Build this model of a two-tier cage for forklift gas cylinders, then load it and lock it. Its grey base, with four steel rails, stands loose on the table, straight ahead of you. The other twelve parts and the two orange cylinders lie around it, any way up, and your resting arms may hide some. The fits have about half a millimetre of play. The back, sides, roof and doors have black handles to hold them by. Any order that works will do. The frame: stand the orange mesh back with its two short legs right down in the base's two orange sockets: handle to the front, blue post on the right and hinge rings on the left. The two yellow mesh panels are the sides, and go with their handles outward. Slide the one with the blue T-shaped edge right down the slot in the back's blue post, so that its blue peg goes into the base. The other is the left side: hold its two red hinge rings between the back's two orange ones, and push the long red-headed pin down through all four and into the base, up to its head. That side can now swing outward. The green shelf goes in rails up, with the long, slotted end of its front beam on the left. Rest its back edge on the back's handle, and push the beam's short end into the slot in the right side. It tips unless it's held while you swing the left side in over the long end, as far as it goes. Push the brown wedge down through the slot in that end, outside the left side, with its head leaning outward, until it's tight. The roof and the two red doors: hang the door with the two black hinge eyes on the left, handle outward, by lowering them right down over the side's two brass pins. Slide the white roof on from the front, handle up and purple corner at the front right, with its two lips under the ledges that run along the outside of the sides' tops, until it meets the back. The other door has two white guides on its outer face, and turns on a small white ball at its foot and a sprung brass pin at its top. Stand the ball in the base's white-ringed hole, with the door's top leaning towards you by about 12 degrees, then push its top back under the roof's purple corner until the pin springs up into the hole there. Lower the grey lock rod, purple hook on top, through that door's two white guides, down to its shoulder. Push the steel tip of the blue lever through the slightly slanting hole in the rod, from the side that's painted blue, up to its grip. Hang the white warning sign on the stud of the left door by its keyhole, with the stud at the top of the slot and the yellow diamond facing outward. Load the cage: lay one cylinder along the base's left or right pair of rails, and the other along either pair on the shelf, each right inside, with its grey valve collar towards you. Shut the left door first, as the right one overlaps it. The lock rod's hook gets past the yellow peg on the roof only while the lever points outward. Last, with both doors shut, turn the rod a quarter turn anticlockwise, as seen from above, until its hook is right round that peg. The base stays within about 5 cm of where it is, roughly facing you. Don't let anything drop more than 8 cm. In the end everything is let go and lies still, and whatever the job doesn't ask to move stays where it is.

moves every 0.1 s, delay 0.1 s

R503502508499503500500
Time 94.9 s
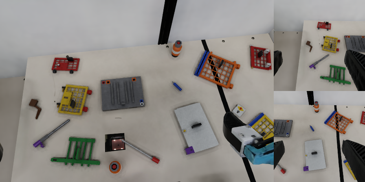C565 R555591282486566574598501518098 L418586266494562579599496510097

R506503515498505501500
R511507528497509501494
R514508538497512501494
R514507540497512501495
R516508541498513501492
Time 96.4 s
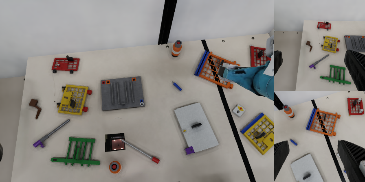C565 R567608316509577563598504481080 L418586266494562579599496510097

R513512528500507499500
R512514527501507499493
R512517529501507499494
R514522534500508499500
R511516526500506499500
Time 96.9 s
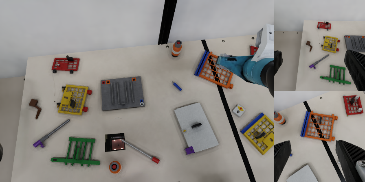C565 R571618328515579559596503471075 L418586266494562579599496510097

R511517525501506499493
R511520527501506499493
R512525531501506499495
R510518524501505499500
R510520522501504499493
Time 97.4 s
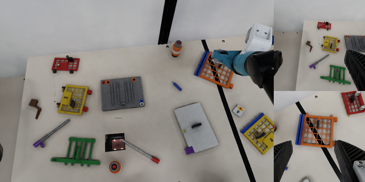C565 R574629337520581555593502463070 L418586266494562579599496510097

R510523524500505499493
R510529527500505499500
R508521520500504499500
R508519517501503499494
R508517516501503499494
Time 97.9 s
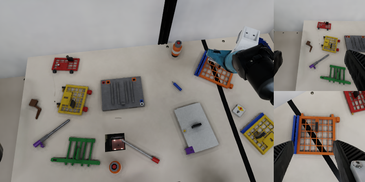C565 R576640344524582552591500458064 L418586266494562579599496510097

R507517517
R506515515
R506512513501502500500
R505507511
R505505509
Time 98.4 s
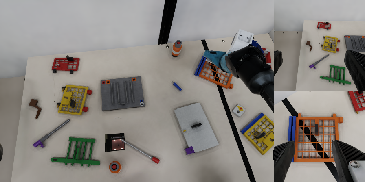C565 R577648349525583550589500455061 L418586266494562579599496510097

R505504508
R505504508
R505505508
R504505508501501499500
R504504507
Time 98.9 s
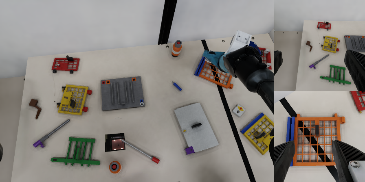C565 R578651350525583550589501454061 L418586266494562579599496510097

R504501505
R503498504
R503497504
R503497504
R503497504
R502497504
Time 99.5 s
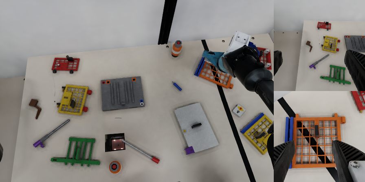C565 R578653351526583550588500453061 L418586266494562579599496510097

R502498502
R501500501
hold
hold
hold
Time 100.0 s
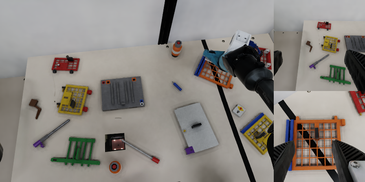C565 R579652352526582550588500453061 L418586266494562579599496510097

hold
R501503502500500500489
R503507503500500500489
R505513507500500500477
R507517510500500500482
R507519511500500500481
R507517511500500500489
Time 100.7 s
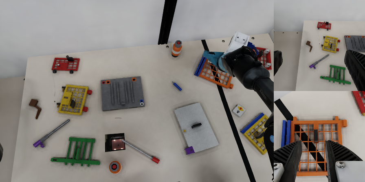C565 R580657354526583550588500453035 L418586266494562579599496510097

R505513509500500500493
R504509508
R503507507
R503506506
R503506506
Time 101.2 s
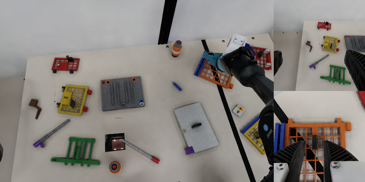C565 R582662357526583550588500453028 L418586266494562579599496510097

R502506505
R502505504
R502504504
R501502503
hold
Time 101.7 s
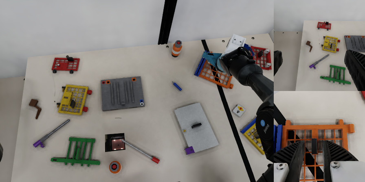C565 R583665359526583550588500453028 L418586266494562579599496510097

hold
hold
hold
R500499500500500500472
R500500500500500500472
R500500500500500500485
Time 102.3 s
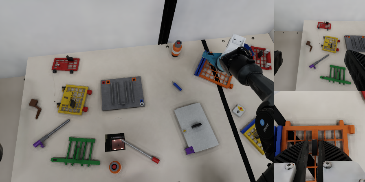C565 R583665359526583550588500453011 L418586266494562579599496510097

R500500500500500500493
R500500500500500500492
R500500500500500500492
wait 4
R500494499
R500488499
R495479499499497498492
R491471499499494497492
R484470499498488493492
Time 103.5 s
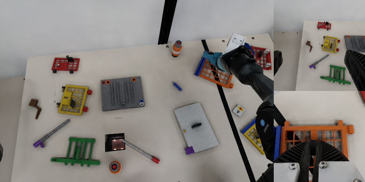C565 R583664359527583549589498454008 L418586266494562579599496510097

R477473500497484490492
R472479499496480488492
R472483497496479487492
R473483497496478486492
R474483496496478486492
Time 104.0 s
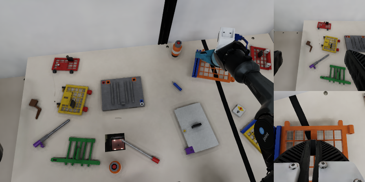C565 R573656359525582552596483479008 L418586266494562579599496510097

R475485494495478485492
R475485493495478485492
R475486492495478485492
R476486492496479485492
R476485491496479485492
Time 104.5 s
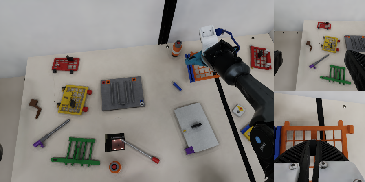C565 R563652358524580554593465511008 L418586266494562579599496510097

R476485491496479485492
R476485491496478484492
R477485490496478484492
R477485490496479484492
R477485489497479484492
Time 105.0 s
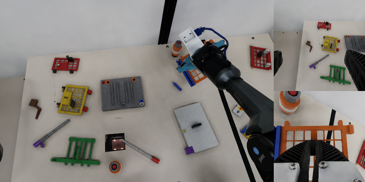C565 R553648356523579557579451536008 L418586266494562579599496510097

R478486490497479484492
R478487491497479484492
R479491493497479483492
R479494494497479483492
R479496495498480483492
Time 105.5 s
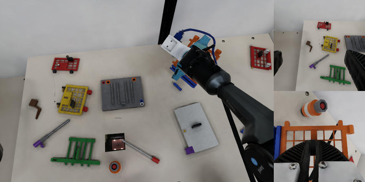C565 R543645354521577560553439559008 L418586266494562579599496510097

R478498495498480483492
R478499495498480483492
R478501495498479482492
R478502494498479482492
R478503495498480482492
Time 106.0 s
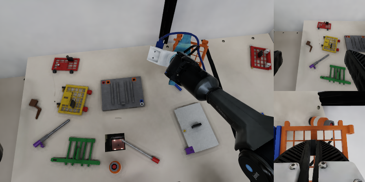C565 R534644353519573565520432571008 L418586266494562579599496510097

R476502495498480483492
R475502495498479483492
R475501494499479482492
R475500494499479482492
R475501494500480482492
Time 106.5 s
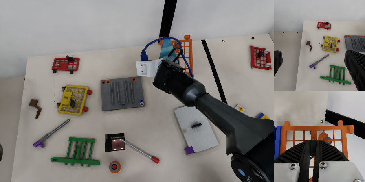C565 R524645351516571569484433572008 L418586266494562579599496510097

R475502494500480482492
R475501493500480482492
R475501492500480482492
R475501491500479482492
R475501491500479481492
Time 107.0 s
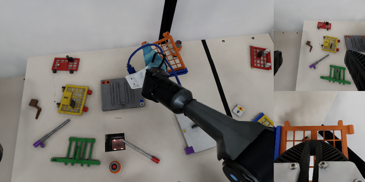C565 R514645349512567573450440563008 L418586266494562579599496510097

R475501491501480481492
R474501490501480481492
R474501490502480481492
R475501489502480481492
R475500489503480481492
